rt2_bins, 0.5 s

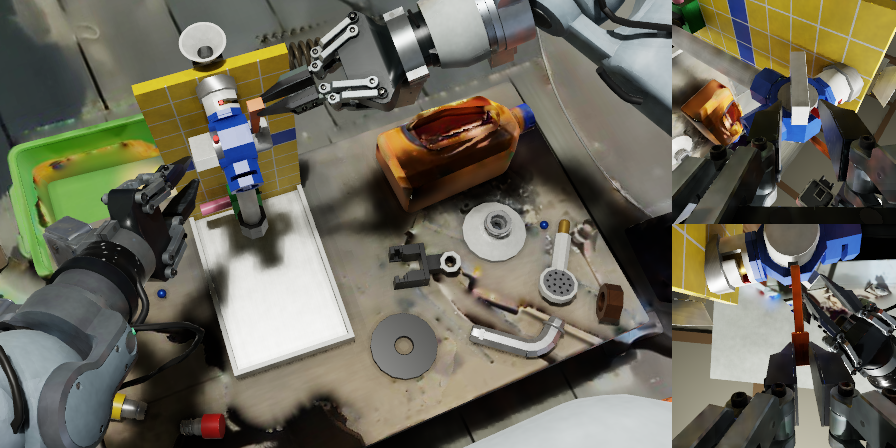R 470 -57 361, 10 96 -27, -99 7 -12, 10. L 458 32 311, 66 -55 -52, 60 -4 80, 24. Camera 100 30 984, 35 -15 -92, -39 -92 0

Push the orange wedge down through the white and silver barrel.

0 129 128 124 128 128 128 255 128 128 128 128 128 128 195
